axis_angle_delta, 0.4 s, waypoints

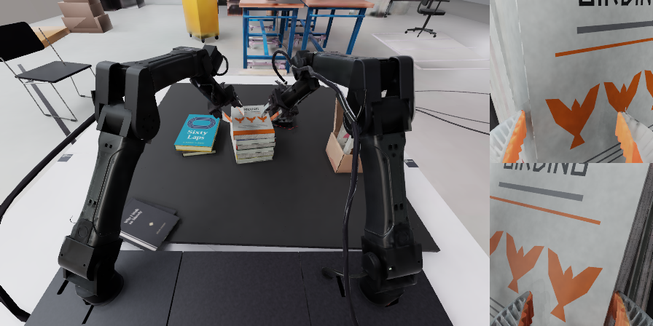R 508 -93 147, 22 60 -77, 31 -79 -53, 42. L 506 23 149, 22 -54 -81, 2 -83 56, 48. Camera -132 -9 539, 72 0 -70, 0 -100 0

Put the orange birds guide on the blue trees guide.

right position: 2.1 1.0 -0.8; rotation: -0.08 -0.99 0.07 3.9; gripper: 4.2
left position: 0.4 -0.6 -1.3; rotation: -0.74 0.08 -0.67 2.4; gripper: 4.7
